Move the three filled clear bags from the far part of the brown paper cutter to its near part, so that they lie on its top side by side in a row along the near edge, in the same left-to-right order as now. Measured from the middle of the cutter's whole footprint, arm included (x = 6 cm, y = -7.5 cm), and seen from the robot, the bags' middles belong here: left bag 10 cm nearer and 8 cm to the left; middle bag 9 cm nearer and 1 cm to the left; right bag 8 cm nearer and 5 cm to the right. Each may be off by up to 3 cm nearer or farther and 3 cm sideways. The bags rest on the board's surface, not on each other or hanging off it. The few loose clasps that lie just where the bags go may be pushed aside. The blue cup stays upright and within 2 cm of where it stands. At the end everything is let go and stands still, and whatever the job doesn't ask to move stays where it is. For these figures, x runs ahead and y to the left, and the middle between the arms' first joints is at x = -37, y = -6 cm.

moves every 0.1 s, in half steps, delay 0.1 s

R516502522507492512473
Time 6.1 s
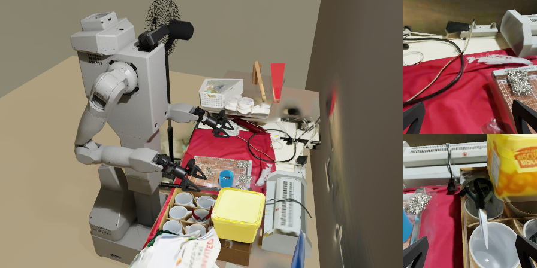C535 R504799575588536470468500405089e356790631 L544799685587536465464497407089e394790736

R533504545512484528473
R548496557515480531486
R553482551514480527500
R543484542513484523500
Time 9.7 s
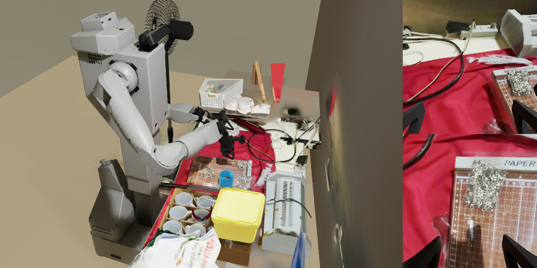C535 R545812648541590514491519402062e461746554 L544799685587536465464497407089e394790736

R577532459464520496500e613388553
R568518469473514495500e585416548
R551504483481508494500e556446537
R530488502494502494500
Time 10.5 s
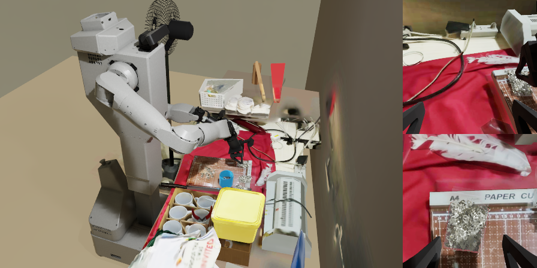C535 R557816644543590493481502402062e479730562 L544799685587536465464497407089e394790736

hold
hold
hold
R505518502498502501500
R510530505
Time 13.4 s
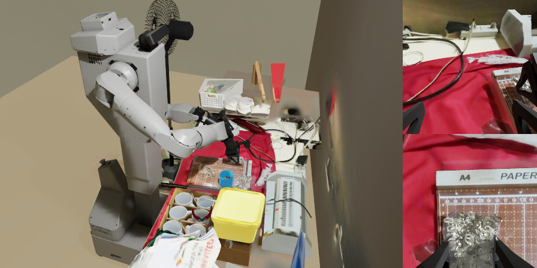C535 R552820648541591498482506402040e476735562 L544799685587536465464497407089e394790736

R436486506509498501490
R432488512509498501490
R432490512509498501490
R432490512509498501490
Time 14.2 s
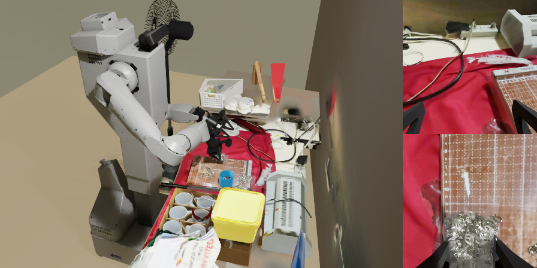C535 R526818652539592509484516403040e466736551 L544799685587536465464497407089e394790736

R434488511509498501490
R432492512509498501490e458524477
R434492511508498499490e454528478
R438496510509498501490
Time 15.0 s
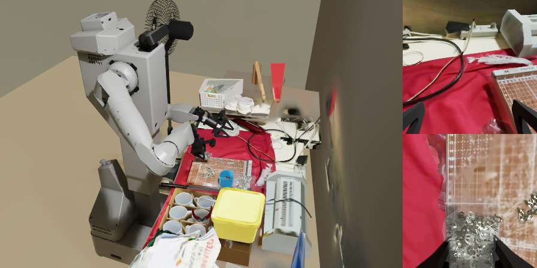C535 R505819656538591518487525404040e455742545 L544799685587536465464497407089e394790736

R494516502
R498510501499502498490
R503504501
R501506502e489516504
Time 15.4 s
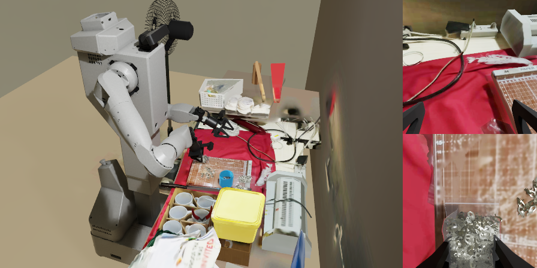C535 R502824655537591517485524404040e454745546 L544799685587536465464497407089e394790736

R501506502499502498490e489518504
R496508501
R498504501
R504498501499502498524
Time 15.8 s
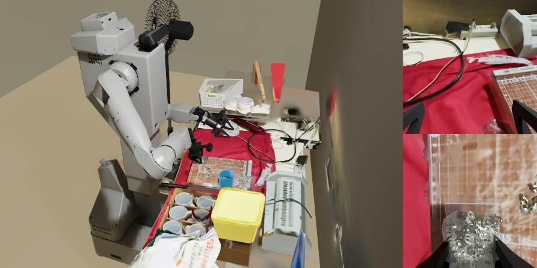C535 R501826655537591516485523404040e452747546 L544799685587536465464497407089e394790736

R506496500499502498524
R506496498499502498521
R505500490497502499505
R505498492
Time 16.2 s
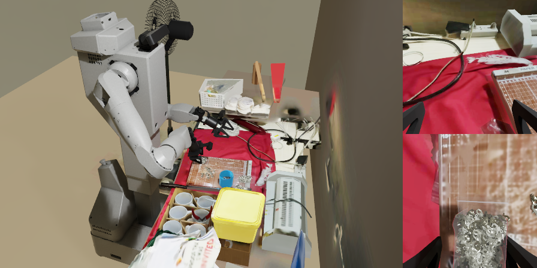C535 R502825658538591518485525404061e453748547 L544799685587536465464497407089e394790736

R504498492
R502500493
R500500494
R501500496
hold
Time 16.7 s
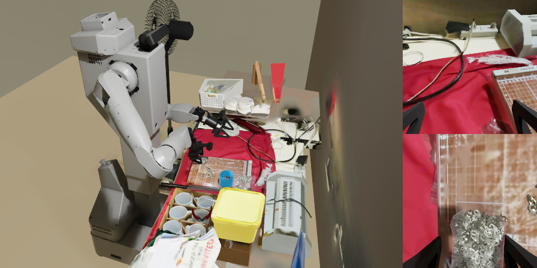C535 R502825657538591517485525404062e453747547 L544799685587536465464497407089e394790736

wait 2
R509458495501494502500
R519416489502488506500
R545426477501490504500
R577446472499494496500
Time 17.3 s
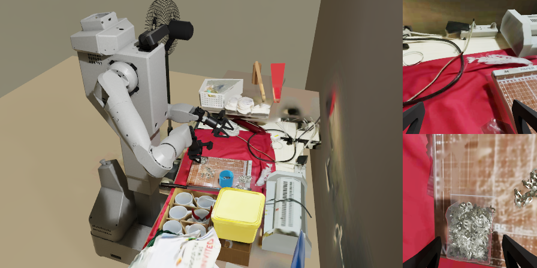C535 R502819654533593518487523404062e453743544 L544799685587536465464497407089e394790736

R573480467496496499500e503490497
R537492484e496506501
R531498487497496503500
R544500480495494504500
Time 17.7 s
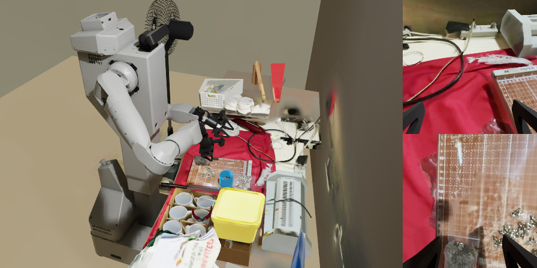C535 R515814647534593515490520402062e455738542 L544799685587536465464497407089e394790736

R565492474494494502500e509502507
R552488485e502506506
R545488490499498498500
R546496481496494501500
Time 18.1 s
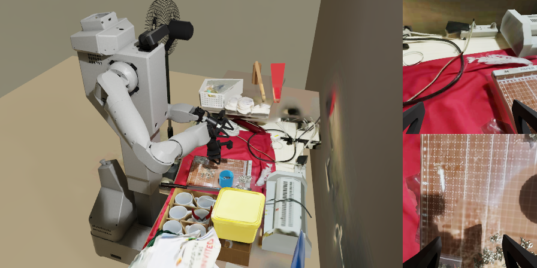C535 R526813640533594511491515402062e456737542 L544799685587536465464497407089e394790736

R559496476495494504500e511506513
R547490489e506512511
R546488492500496500500
R545498488496492501500
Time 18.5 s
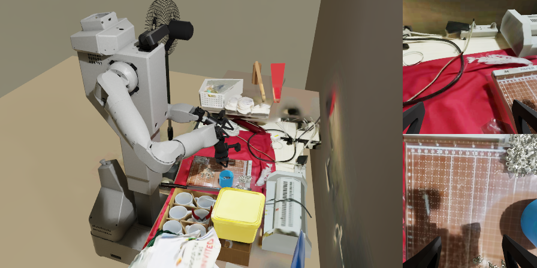C535 R535813633531595508492510401062e457737544 L544799685587536465464497407089e394790736

R563494481494494502500e518510519
R545492490e508516516
R545492490499496498500
R540506481497492503500
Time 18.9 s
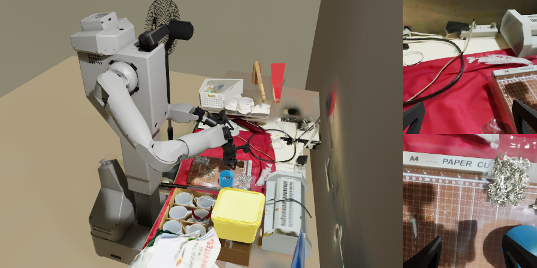C535 R545812627530595504494506400062e459738546 L544799685587536465464497407089e394790736

R551504477496494501500
R542498487e514502514
R533494492499496498500e510502511
R525502493500494500500
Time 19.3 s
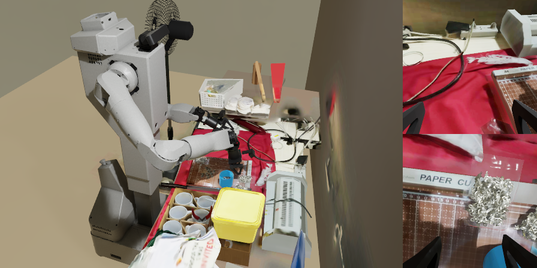C535 R552815621528596501496502400062e461737547 L544799685587536465464497407089e394790736

R519508493
R517506494501496502500
R515502499
R512500504500496500500
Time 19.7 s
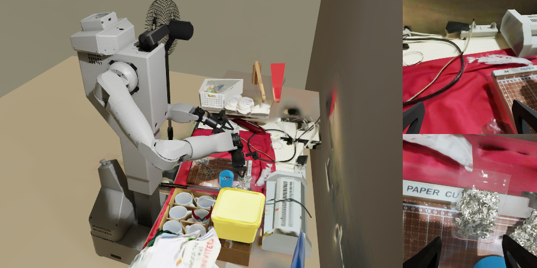C535 R555817616526596500498500400062e462737547 L544799685587536465464497407089e394790736

R512498509
R512496509
R513496508
R512498504
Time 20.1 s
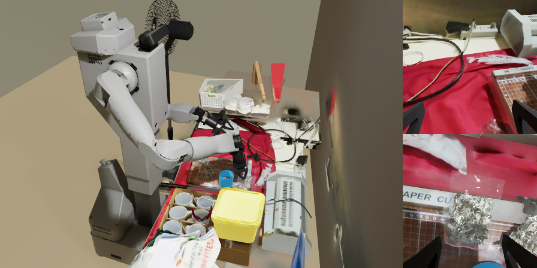C535 R556818614526597499499499400062e462737548 L544799685587536465464497407089e394790736

R510496509
R505494515
R502494518
R502492518
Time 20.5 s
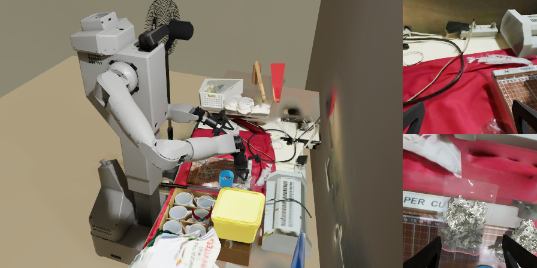C535 R557818613526596499499499400062e462737548 L544799685587536465464497407089e394790736

R504492518
R503494514
R502496510
R500498506
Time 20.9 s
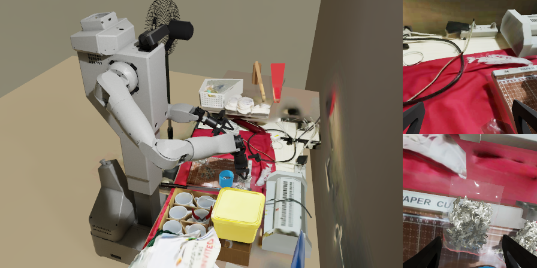C535 R558818614526596500500500400062e463737548 L544799685587536465464497407089e394790736

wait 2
R503518501499498503500
R504532501
R505536502499498503500
R503530501
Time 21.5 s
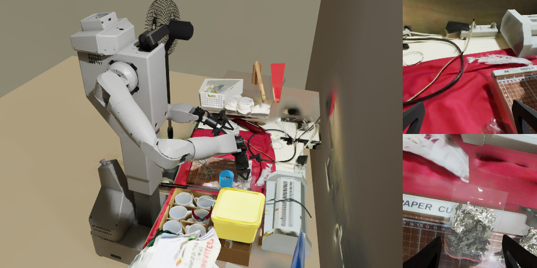C535 R560820615526596500501500400062e464737550 L544799685587536465464497407089e394790736

R500526500499498504500
R498526501
R500522500
R500518500
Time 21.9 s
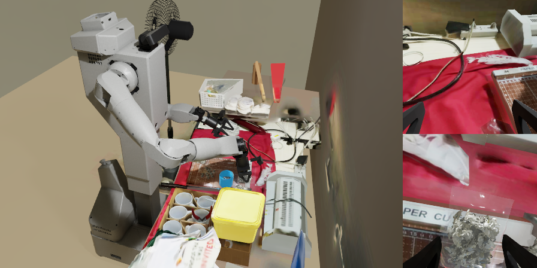C535 R561824615525597500502500400062e465738551 L544799685587536465464497407089e394790736

R498518501
R496520499
R496518499
R496512499501500502460e493514505
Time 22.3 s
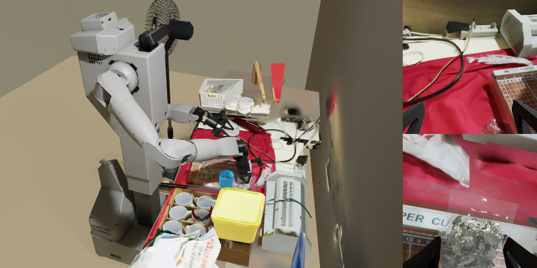C535 R561826615525597500503500400062e466739552 L544799685587536465464497407089e394790736

R497506499500500500460e495512504
R496508499500502500460
R497506497498502501460
R497506497498502501460
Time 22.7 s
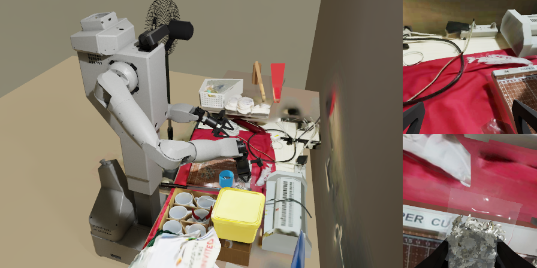C535 R561827615525597501503500400041e465741553 L544799685587536465464497407089e394790736

R497504499500500500460
R497504499
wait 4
R496458512
R494416524503500501490
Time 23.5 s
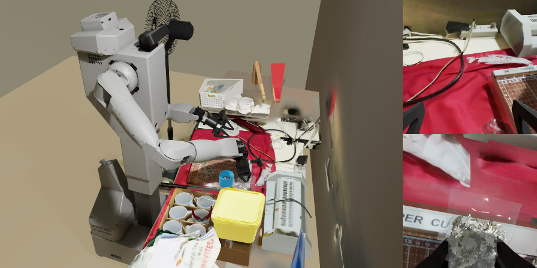C535 R560827615524597500502499400041e465741553 L544799685587536465464497407089e394790736

R477420542
R472438546
R461462544503500497490
R469480531
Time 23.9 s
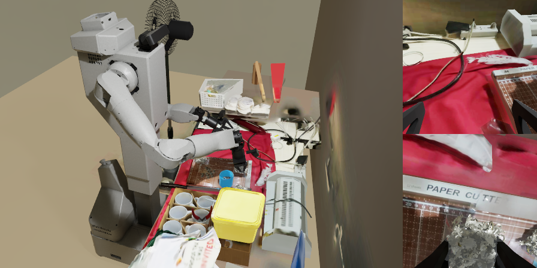C535 R554816624524597502502501400041e465739551 L544799685587536465464497407089e394790736

R464484524
R449486525502500499490e494480483
R439482531
R459484523
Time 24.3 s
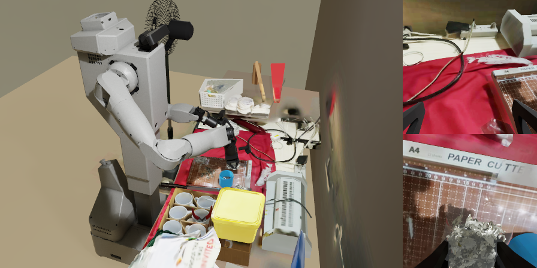C535 R543817630522597503502503400041e463738549 L544799685587536465464497407089e394790736

R476470515502498495490
R464474513504500494490
R438488512504500499490
R452494509
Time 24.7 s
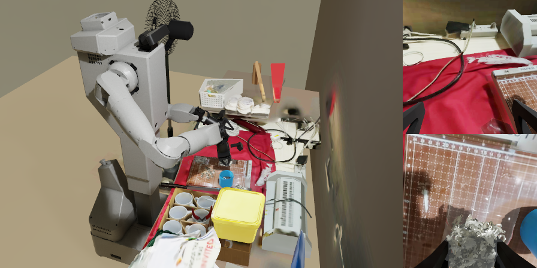C535 R534814635524597506503505400041e462734546 L544799685587536465464497407089e394790736

R456492507504498499490
R453486506505500496490
R437492504506500498490
R454496502
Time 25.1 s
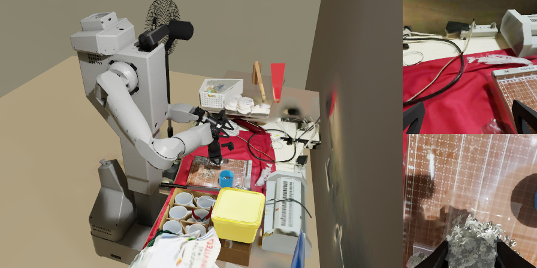C535 R522815637524597509503508400041e458733542 L544799685587536465464497407089e394790736

R452502503
R443502506502500499490
R438498510504498499490e468506482
R456498503e471510485
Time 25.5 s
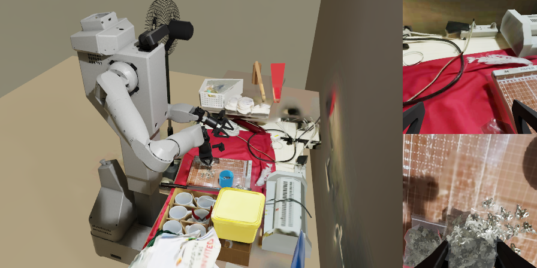C535 R510817638522597510504510401041e454733539 L544799685587536465464497407089e394790736

R478510499
R487522500e484524502
R490524502e484528504
R487524500500502500490
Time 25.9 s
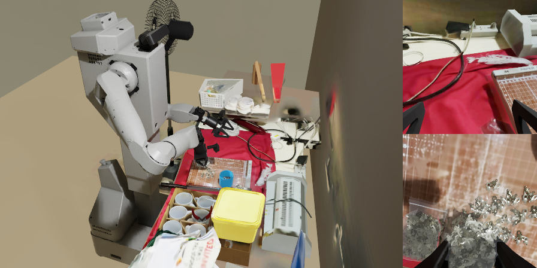C535 R505820639524597511504510401041e451735538 L544799685587536465464497407089e394790736

R495518498
R499512498
R502508499497502499490
R502508499
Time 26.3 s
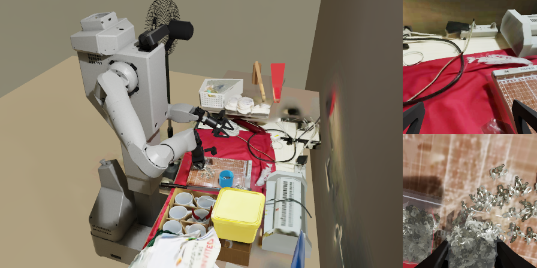C535 R502824639523597511503510401041e449739538 L544799685587536465464497407089e394790736

R504508499e494510502
R502506499e492512503
R504500501499500498522
R502498499500500500522
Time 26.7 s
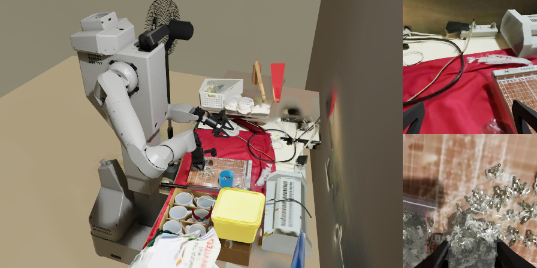C535 R502826639523597510502510400042e448740539 L544799685587536465464497407089e394790736

R508494497500500500520
R508494497
R508494497
R508494497
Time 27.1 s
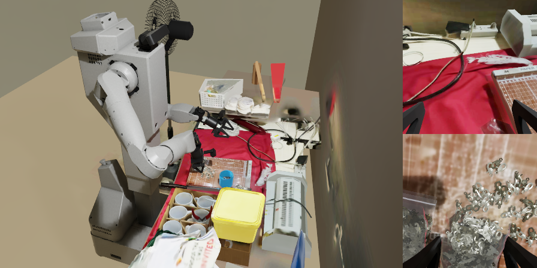C535 R501827639523597510502509400062e448739538 L544799685587536465464497407089e394790736

R506496498
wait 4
R508456493504502499500
R516410486506502500500
R543412472503504497500
R566440453497506492500
R564468447496508495500
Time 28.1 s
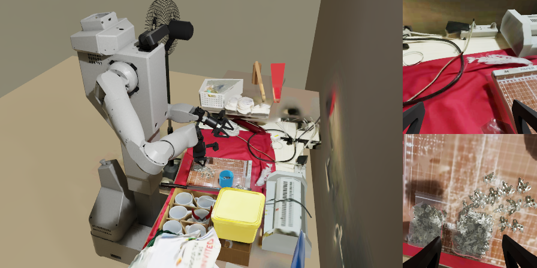C535 R506813637524596513501513401062e449732535 L544799685587536465464497407089e394790736

R531488463
R535488466497506499500e489498493
R546482462497506499500e492498495
R558478454497508497500
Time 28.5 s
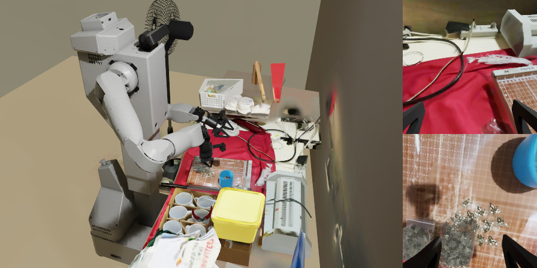C535 R515810630525596510498511401062e449729534 L544799685587536465464497407089e394790736

R537490461497506499500
R538488463497506499500
R549484459497506499500
R561482452497508497500e500500500
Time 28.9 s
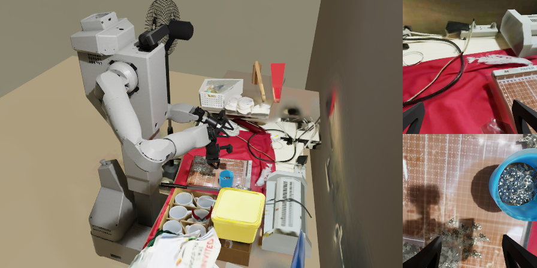C535 R523807622525596507494509401062e449727533 L544799685587536465464497407089e394790736

R547484464497506497500e497504499
R538496465497506499500
R538510459496508501500
R553504453496510501500
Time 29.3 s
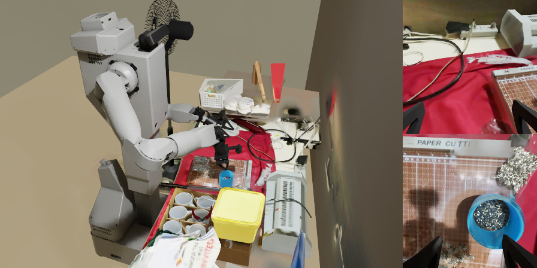C535 R534803614528596504489508401062e449726533 L544799685587536465464497407089e394790736

R543498465497506499500e500516506
R539510473498506501500e502526512
R545524471499508503500
R538548465496510508500
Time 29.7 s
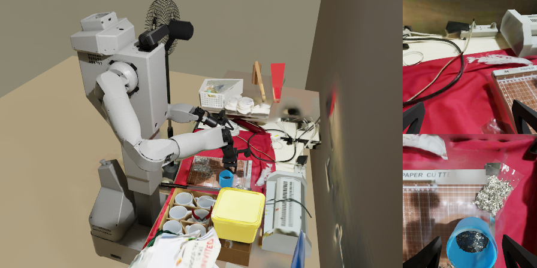C535 R545803605529596501483506402062e450727534 L544799685587536465464497407089e394790736

R527532475497508503500
R524522485497506503500e510522516
R524522489e509524518
R522528490499504504500
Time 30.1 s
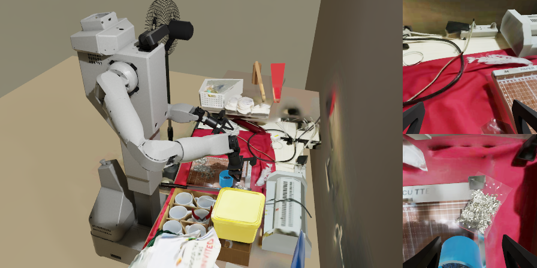C535 R550809599526597497477503403062e453730536 L544799685587536465464497407089e394790736

R511528490498504505500
R510522492497504503500
R509516497
R508514499
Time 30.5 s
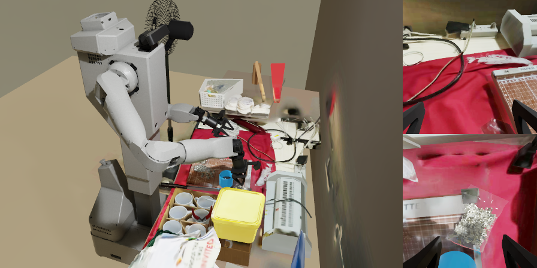C535 R554812596524597495474501403062e455732539 L544799685587536465464497407089e394790736

R506514498501502502500
R507514495
R508514497499502503500
R504510501
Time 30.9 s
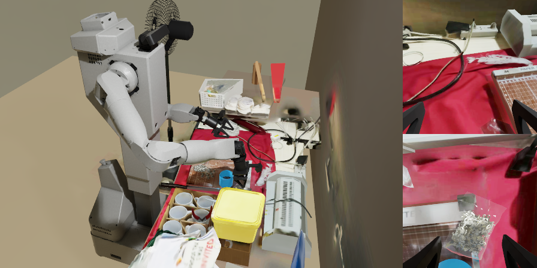C535 R556814594523597495473501404062e456733540 L544799685587536465464497407089e394790736

R499506504e500512506
R498506505e497512503
R495508504
R498504501
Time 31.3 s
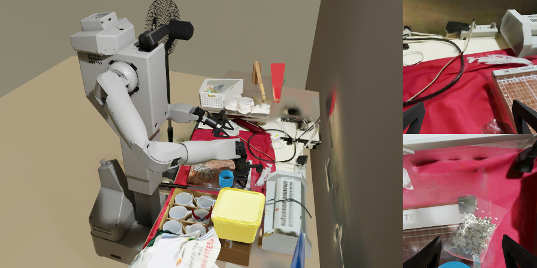C535 R556815595522597495472501404062e456734541 L544799685587536465464497407089e394790736

hold
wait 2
R496520501497508499500
R492536501496512499500
R492538501496512501500
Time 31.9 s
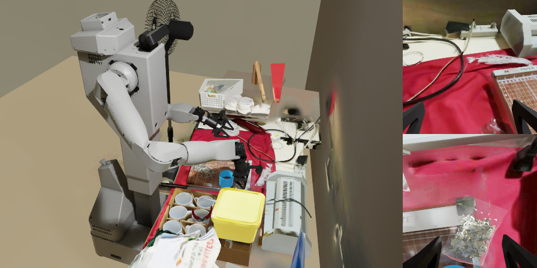C535 R555818594523597492469500405062e456735542 L544799685587536465464497407089e394790736

R498524501498510501500
R502516499497510499500
R502512499499508498500
R504506501499506498500
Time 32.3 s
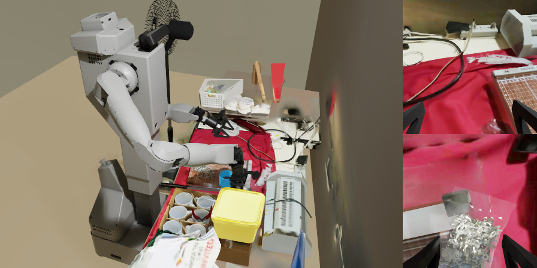C535 R553826595520597489463497407062e458735543 L544799685587536465464497407089e394790736

R502508499499506498500
R500512500
R500514500
R503510501
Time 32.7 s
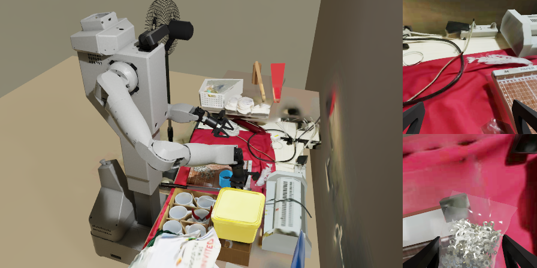C535 R553827594521597488460497408062e459735544 L544799685587536465464497407089e394790736

R503502501500500500460
R503502501500500500460e496510501
R500502500500500500460e494510502
R497504499500500500460
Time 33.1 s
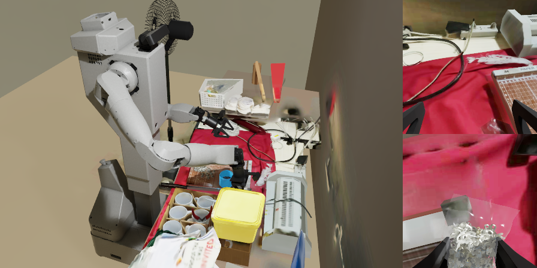C535 R554827595521597488460497408043e459736544 L544799685587536465464497407089e394790736

R499502498500500500460
R499502498500500500460
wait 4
R520462491502494495490
R539424484504486492490
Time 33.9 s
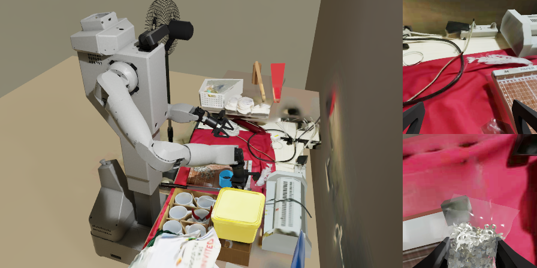C535 R554827595521597488461497408043e459736544 L544799685587536465464497407089e394790736

R540406522507482489490e492494490
R537394550505486483490e497500497
R517416588507486485490
R495442604507484491490
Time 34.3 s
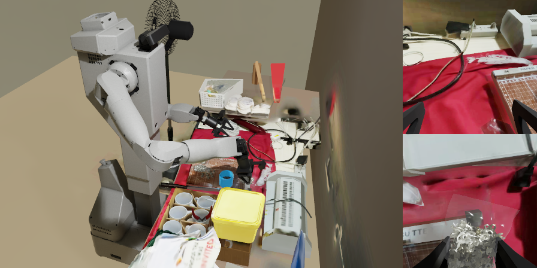C535 R562810598531595493470503405043e458734542 L544799685587536465464497407089e394790736

R490448595506484494490
R486448579504486492490
R487446564504488492490
R472458553502486495490
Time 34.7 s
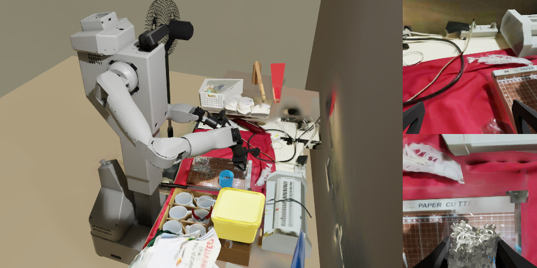C535 R557805616534594500480507402043e461731543 L544799685587536465464497407089e394790736

R452476543499486498490
R438486540498486501490
R438486533498486501490
R443478529497488499490
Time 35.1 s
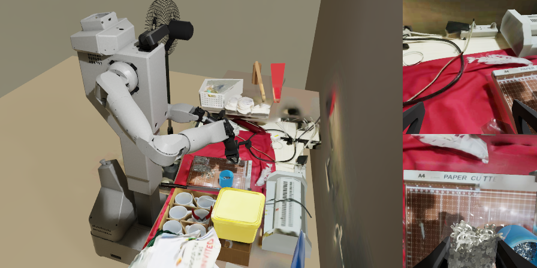C535 R546803626533594504490508401043e462727542 L544799685587536465464497407089e394790736

R443480529497488499490
R440482528498486501490
R439486526498486501490
R438490523498488501490
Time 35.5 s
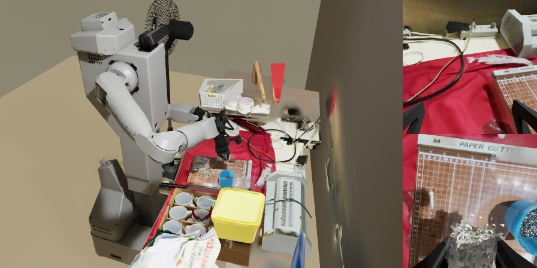C535 R533802632532595506500507400043e461723540 L544799685587536465464497407089e394790736

R437502508498490501490
R438512493498492501490
R440518481499494503490
R442524474498498505490
